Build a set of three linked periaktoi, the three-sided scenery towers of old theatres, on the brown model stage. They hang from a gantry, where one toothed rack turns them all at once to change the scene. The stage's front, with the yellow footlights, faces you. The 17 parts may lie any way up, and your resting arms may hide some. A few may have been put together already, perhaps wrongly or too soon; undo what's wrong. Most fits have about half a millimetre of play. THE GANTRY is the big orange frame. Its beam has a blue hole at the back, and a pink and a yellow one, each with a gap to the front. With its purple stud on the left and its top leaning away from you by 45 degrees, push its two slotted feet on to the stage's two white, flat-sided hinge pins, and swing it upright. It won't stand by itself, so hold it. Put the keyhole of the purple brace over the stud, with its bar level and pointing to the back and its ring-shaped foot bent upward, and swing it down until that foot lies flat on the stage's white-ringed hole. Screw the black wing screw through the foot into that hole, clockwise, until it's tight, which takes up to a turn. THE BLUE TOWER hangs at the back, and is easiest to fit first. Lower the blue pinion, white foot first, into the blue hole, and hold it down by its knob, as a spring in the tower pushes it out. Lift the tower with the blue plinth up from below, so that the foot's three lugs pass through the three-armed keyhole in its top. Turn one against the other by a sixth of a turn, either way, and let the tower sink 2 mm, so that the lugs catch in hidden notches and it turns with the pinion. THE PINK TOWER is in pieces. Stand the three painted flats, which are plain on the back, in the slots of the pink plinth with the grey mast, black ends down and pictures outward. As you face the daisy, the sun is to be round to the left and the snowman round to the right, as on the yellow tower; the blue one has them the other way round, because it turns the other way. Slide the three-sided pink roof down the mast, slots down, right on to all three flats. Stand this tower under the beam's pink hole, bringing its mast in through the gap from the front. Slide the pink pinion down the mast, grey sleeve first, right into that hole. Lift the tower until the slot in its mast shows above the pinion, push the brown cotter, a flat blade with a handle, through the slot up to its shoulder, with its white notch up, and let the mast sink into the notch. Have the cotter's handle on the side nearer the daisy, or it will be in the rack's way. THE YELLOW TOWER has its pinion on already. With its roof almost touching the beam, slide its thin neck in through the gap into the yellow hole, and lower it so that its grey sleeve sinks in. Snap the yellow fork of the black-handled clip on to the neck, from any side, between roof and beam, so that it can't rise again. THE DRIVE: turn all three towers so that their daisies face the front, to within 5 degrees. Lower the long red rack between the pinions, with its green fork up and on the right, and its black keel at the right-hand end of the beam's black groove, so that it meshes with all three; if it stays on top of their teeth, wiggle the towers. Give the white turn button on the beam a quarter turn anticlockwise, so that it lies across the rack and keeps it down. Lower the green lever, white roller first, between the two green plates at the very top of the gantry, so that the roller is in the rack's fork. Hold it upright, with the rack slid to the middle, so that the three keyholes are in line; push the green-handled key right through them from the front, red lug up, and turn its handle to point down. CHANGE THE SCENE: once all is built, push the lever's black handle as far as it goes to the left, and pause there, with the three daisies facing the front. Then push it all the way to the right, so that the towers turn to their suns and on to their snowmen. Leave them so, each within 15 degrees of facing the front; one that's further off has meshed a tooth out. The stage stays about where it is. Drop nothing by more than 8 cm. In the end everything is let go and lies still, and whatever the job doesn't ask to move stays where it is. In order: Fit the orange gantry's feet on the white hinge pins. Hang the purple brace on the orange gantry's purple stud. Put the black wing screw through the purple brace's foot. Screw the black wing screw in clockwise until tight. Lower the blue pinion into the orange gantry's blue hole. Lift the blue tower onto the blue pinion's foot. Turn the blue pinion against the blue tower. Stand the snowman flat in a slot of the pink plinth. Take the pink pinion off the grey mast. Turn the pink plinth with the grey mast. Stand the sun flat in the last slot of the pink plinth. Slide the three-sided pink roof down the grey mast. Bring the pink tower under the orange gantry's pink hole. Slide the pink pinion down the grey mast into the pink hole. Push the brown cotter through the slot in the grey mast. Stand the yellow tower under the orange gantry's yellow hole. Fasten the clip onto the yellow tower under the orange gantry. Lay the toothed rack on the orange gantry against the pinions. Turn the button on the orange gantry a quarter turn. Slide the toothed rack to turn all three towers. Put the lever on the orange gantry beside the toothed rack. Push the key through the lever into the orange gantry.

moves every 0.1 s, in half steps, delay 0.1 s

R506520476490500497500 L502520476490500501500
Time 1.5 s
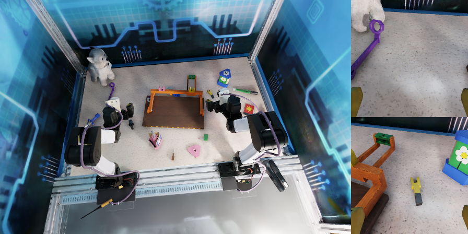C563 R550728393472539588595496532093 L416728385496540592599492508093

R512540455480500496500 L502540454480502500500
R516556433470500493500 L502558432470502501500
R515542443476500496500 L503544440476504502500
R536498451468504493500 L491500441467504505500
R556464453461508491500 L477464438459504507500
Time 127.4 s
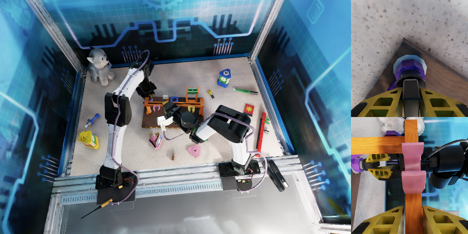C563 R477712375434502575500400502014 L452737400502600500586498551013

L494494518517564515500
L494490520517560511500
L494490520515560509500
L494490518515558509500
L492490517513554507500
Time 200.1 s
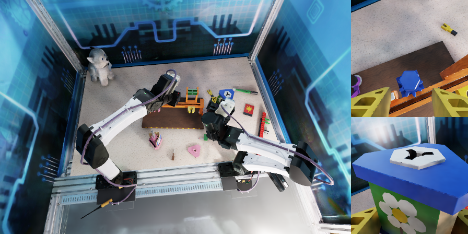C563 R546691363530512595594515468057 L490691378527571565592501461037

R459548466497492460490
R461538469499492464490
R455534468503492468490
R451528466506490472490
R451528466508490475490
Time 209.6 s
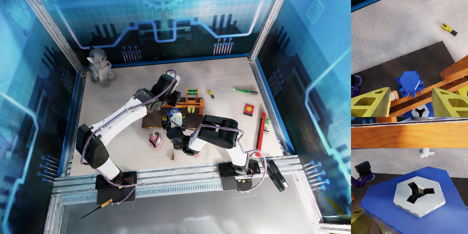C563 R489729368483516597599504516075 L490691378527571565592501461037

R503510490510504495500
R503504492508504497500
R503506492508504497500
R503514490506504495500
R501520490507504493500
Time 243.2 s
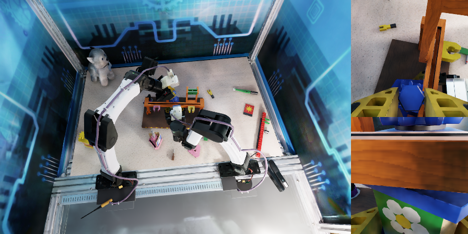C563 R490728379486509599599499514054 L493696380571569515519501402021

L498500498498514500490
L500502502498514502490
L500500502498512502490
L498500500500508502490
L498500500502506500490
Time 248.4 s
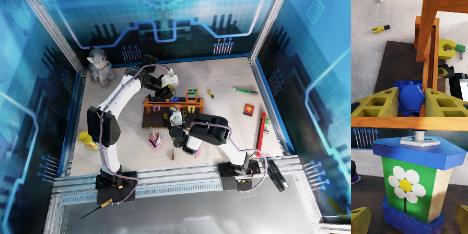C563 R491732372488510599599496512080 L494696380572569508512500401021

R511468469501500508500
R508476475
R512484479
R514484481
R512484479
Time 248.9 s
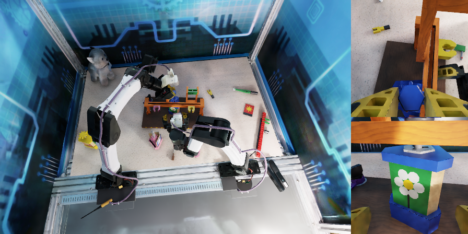C563 R491729368487509599599498513080 L494696380572569508512500401021

R510480477500498502500
R510480477
R513484483
R511486489
R513488493
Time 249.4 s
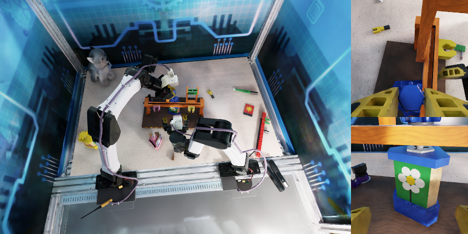C563 R491728365486509599599498514080 L494696380572569508512500401021

R512488495
R512488495
R510488495
R508488495
R504492496
R502498498
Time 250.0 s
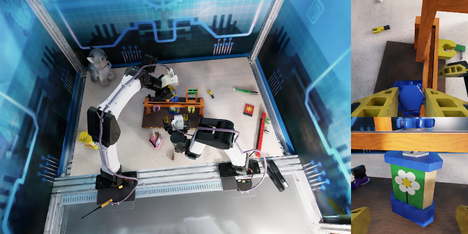C563 R492727365486509599599499514080 L494696380572569508511500401021

hold
hold
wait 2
L501498512502490500490
L502494522502480500490
L504492528504472498490
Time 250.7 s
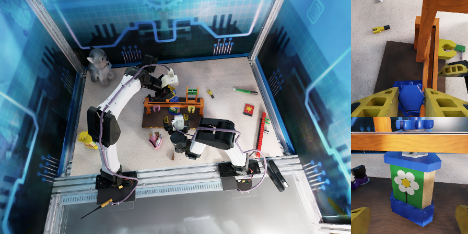C563 R492727364487509599599499514080 L494696380572569509512499401021

L500492526506468501490
L498492526508464501490
L498494524510460503490
L496494522510458503490
L499494516508464505490
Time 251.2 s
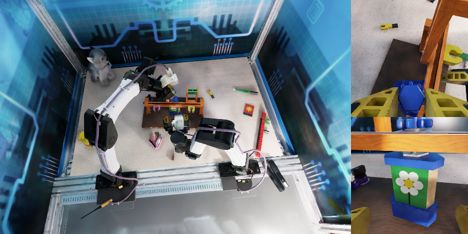C563 R492727364487509599599499514080 L493696381571568518527497404021

L499496510508472505490
L499498506506476504490
L500498502506480504490
L500498500504480504490
L500498500504484502490
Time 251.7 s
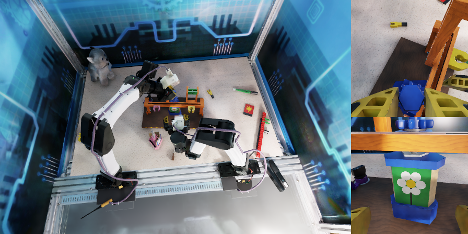C563 R492727364487509599599499514080 L493696381567569527539498408021

L498498500504488502490
L500498500502492502490
L500498500502492502490
L500498500502492502490
L500498500502494502490
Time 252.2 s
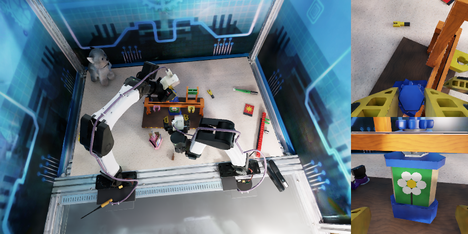C563 R492727364487509599599499514080 L493696381566569529542499409021

L500498500504494502517
L500498500504494502517
L498498500502494502515
L499490492
L499484490
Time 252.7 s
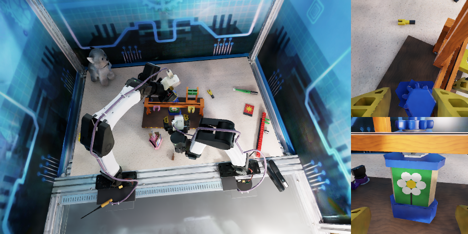C563 R492727364487509599599499514080 L493698383564570533544502410037

L499484488
L499484490
L499486490
L499486490
L499486490
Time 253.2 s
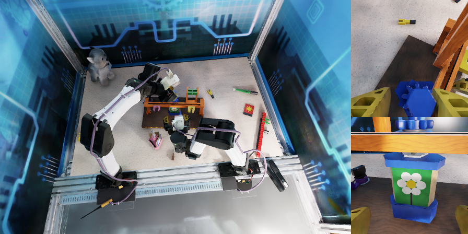C563 R492727364487509599599499514080 L493698383563570533545501411037

L499484490
L501484492
L500482496
L502482498
L504486498
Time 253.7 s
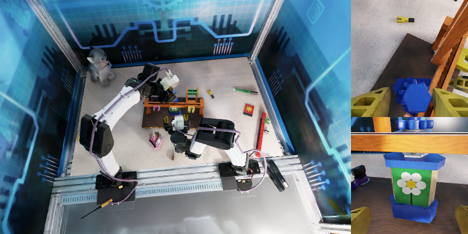C563 R492727364487509599599499514080 L492697382563571532545500411037

L504492500
hold
hold
hold
hold
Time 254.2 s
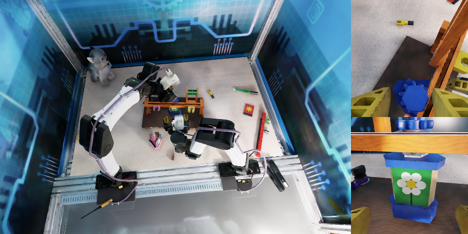C563 R492727364487509599599499514080 L493696382564570532545500410037

hold
R496498478498488498500 L485494489496504502500
R490498457494476496500 L470486477492510501500
R488494431493460493500 L462474477494510499500
R479488416490448495500 L457464482500510500500
R475494418491444493500 L452476470502512502500
R470502423489442491500 L452492454501516506500
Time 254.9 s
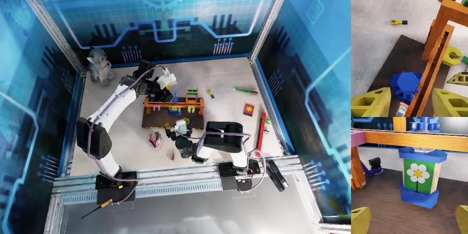C563 R493725354471512595595496530080 L489691378566570528540498409037

R467512435489444489493 L445508435499518508500
R469516441489446487493 L438526422495518510500
R470518449491452487500 L438538426493516509500
R470518451493454485500 L440542425493516507500
R470520451493456485500 L442542423493516507500
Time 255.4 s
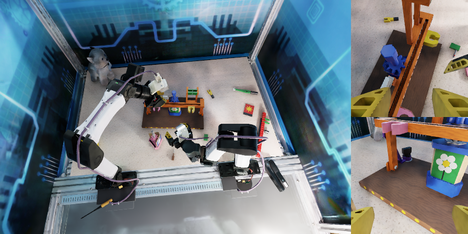C563 R490725345447520582583496555073 L481687367568570525532503405037

R472518453493456487500 L444540421493514507500
R474518454491456487500 L445540419494514505500
R474518452491454487500 L447546415494516503500
R476518454491458487500 L451550420494514503500
R478522454491456487500 L455556420496514502500
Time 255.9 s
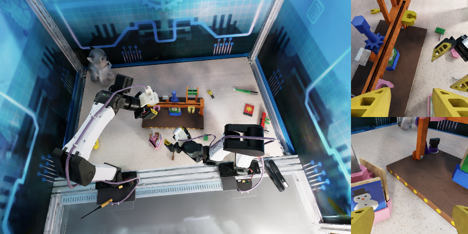C563 R486728337431527567568494573073 L471689352568570521524505403037

R480524454491456485500 L456560422496512502500
R485520461491460487500 L463558435496508502500
R487514463493462491500 L471560445492506501500
R489510469493466493500 L476562456490504501500
R490508471493470493500 L477566462488502503500
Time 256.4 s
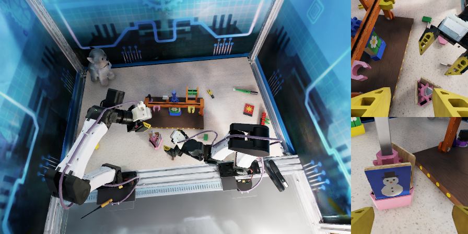C563 R484731332421535550552495586073 L465695340569569520520508402037

R490504473494474496500 L481560468488500503500
R492500479496480498500 L488546479490500501500
R493498487498484500500 L489544485490500501500
R495492494498488502500 L491544489492500501500
R494488496500488504500 L493546489492500501500
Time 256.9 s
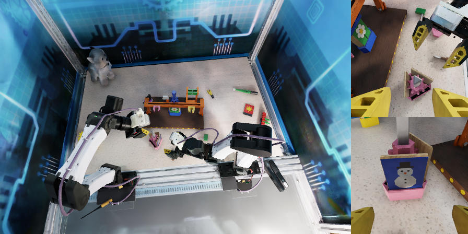C563 R483733329417540540542497590073 L462700336569571517519505402037

R492486495500488504500 L493544491492500501500
R492486495500490504500 L493540493494500499500
R492486495500490504500 L495540494494500499500
R493484493500488504500 L494534496
R491484493500486504500 L496528498
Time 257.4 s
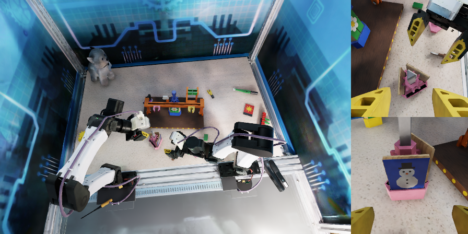C563 R483732328416540537540498592073 L462704334568571516519503402037

R491486493500488504500 L496524500
R491488493500490502500 L496524498
R492488495500492502500 L494526497
R492486497502492504500 L494526497
R490484499501494506500 L496522498
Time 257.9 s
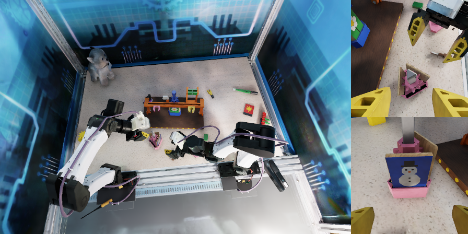C563 R483732328416541534537499593073 L462705334569571515519503402038

R490484499501494506500 L498512500
R490484499501496506500 L500506502
R492486501 L500504502
R492486501 L500506500
R494486503 L500506500
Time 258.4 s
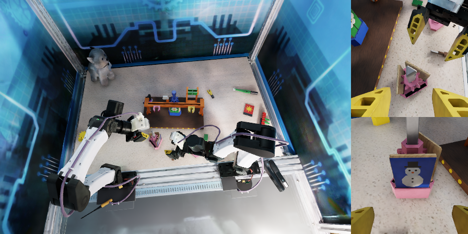C563 R483732327415541532534499594073 L461707334569571515519502402038

R494488503 L500504498
R496490502
R498494502
hold
hold
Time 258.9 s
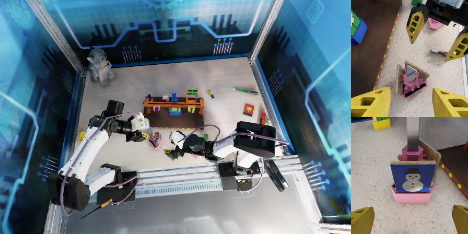C563 R482731328414539532534499594073 L461707334569571515519502402038

hold
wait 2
R492488505503500506494 L511504513502498500492
R481476508505502512494 L520510526506496499492
R477482510505502512500 L526518524504496498495
R479498510503502508500 L529524518
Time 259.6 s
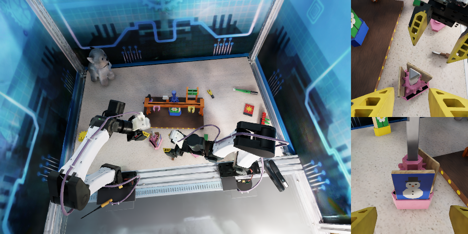C563 R480727328412534533534500594068 L463709335570570515519502402030

R483520509 L525526510502498502500
R485530509 L522526506500500504500
R483528509 L518524506
R483526509 L514520505499498506500
R485530507 L507514507501496506500
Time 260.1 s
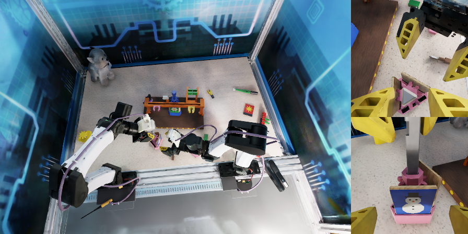C563 R476727330411530533535500594068 L468714334570570512517499401030

R487532507 L503506510504496504500
R487536507501502494500 L499504510504496504500
R487536507501502492500 L499504508504496504500
R492532505501502494500 L499504508504496504500
R494532503499500492500 L497504508503498506500
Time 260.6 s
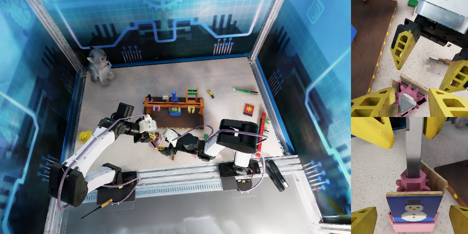C563 R473730331411530533535500594068 L469714334570570512517499402030

R496534504499500492500 L497502506
R494536503499500492500 L500500504
R494540503499500490500 L500498504
R496540504499502490500 L500498502
R498536504499502490500 L500496504
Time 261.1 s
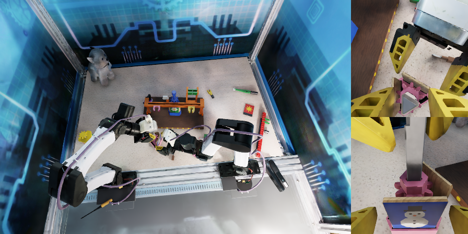C563 R471731332411530533535499594068 L468715335568572513518501402030

R500534502499500492500 L502496502
R504532500499500492500 L502496502
R506532501499500492500 L502494502
R506530501499502492500 L502494502
R506530501499502492500 L502494502
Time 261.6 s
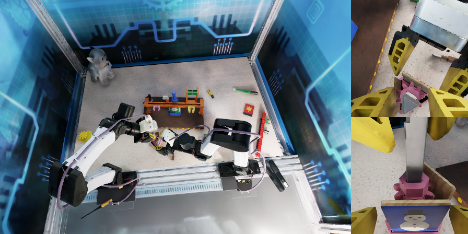C563 R470732332411530534535499594068 L468716335568572513518500402030

R506526499499500492500 L502494502
R504516498 L502494502
R502508500 L502496502
R502508500
R502506500
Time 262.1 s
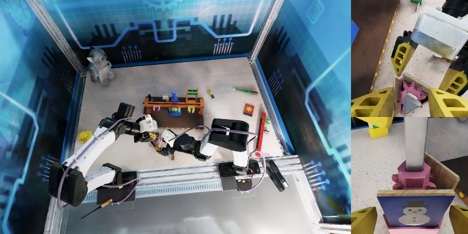C563 R470735332412533533535499594068 L468715335568572513518501402030

R502506500
R502504500
R502504500
hold
R502504500
hold
R502504498
R502504498
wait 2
R500504498498500498460 L500500500500500498470
R500504498498500498460 L500500500500500498470
R500502498498500500460 L500500500500500498489
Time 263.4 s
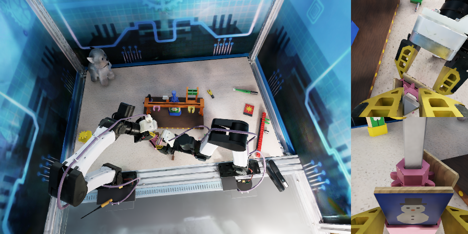C563 R470735332412533534535499594051 L468715335568572513518501402011

R500502498500500500460 L500500500500500500489
R500502498500500500460 L500500500500500500489
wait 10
R502502500498500498490
R502502498498500496490
R502498496
R502494496
R504492500
R504488500
R504486500
